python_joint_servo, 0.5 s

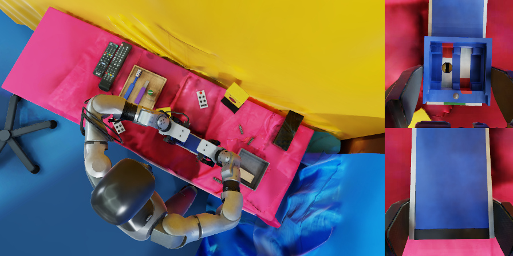R joints -66 -47 72 22 26 0 56, 266 -71 17, -11 57 -81, 99 16 -2, 66. L joints -88 59 -90 -16 -68 42 -14, 246 43 55, 8 -45 -89, -98 -19 1, 64. Camera 184 -74 1131, 11 8 -99, 62 -78 0
right.servo_j([-1.145, -0.826, 1.260, 0.388, 0.452, -0.005, 0.975])
right.gripper.move(0.066)
left.servo_j([-1.538, 1.023, -1.576, -0.284, -1.181, 0.733, -0.240])
left.gripper.move(0.064)

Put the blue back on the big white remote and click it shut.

right.servo_j([-1.145, -0.826, 1.260, 0.389, 0.452, -0.005, 0.975])
right.gripper.move(0.026)
left.servo_j([-1.478, 1.049, -1.588, -0.275, -1.116, 0.638, -0.245])
left.gripper.move(0.023)
